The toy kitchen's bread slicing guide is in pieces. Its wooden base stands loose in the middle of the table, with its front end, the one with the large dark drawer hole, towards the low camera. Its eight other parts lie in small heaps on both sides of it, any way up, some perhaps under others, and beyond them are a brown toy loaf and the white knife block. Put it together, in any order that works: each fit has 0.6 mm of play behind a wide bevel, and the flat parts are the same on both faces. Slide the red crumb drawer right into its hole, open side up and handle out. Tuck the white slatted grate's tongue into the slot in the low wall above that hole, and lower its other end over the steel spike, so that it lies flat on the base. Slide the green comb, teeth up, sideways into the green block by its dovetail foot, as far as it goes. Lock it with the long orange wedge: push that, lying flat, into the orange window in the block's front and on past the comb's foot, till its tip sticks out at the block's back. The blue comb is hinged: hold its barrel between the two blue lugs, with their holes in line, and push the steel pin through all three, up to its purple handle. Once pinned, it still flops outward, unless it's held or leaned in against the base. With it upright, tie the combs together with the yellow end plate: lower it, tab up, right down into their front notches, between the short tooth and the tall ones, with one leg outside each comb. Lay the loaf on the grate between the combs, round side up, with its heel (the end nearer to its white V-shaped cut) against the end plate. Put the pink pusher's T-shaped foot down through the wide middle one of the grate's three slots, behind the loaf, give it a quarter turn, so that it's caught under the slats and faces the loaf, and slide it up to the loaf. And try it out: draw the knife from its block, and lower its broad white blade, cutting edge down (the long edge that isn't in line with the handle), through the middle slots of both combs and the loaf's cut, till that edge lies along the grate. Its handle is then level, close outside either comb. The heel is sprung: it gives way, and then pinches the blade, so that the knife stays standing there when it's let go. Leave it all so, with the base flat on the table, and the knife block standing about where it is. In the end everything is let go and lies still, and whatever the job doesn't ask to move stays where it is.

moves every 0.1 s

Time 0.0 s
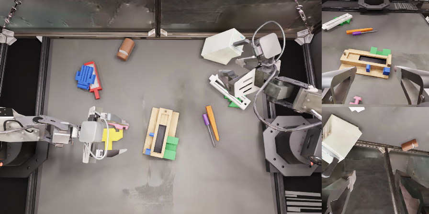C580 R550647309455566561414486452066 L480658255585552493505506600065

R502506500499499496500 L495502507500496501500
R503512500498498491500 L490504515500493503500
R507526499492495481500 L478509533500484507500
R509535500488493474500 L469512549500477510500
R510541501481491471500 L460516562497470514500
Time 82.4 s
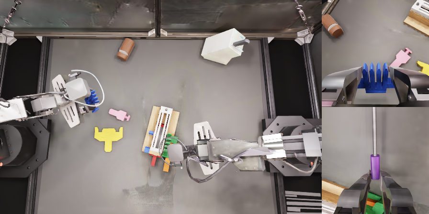C580 R537684251502600503526502403013 L454668287557576530463492593043

R484491464498454500490 L560481449508532472490
R484492463498454501490 L561482447504531473490
R484491463498455501490 L561485446500531475490
R484491463498455501490 L560487445496531477490
R484491462498455501490 L556492451494528481490
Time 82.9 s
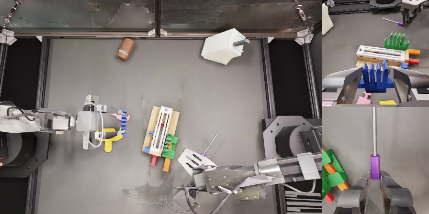C580 R533682236502600504584500446013 L479662265588547498505495600043

R484491461497455501490 L553495456492524483490
R485491462497457501490 L540505469494516489490
R486491464497460502490 L529510480496510492490
R488491469498467502490 L519510490498505495490
R489492473498473502490 L513506495499502497490
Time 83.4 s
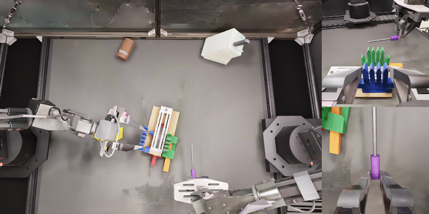C580 R528680223501600503600499506013 L492666254591536478524501597043

R491493480498482501490 L509501498
R492493485498489501490 L507497498
R494494490498495501490 L506496499
R495494492498498502490 L505495499
R495494493 L505495499501501497490
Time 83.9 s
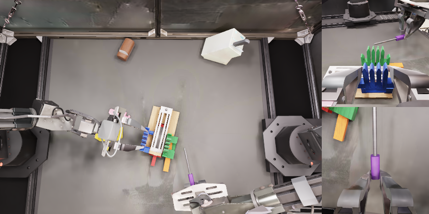C580 R527680220501600503598498518013 L493667254591536477524501597043

R495494493 L505495499501501497490
R496494493 L504496499
R496494494 L502498499
R498496496
R499497498
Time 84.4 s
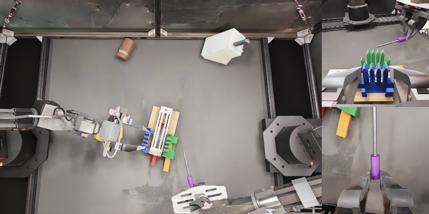C580 R527679218500600502598500519013 L494666254591534477525500597043

R499498500
R499498500
R499498500
R499498500
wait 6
R496496495 L500502500
R492491490500500501490 L500502500500500498490
R480491475500501500490 L499506500500500497490
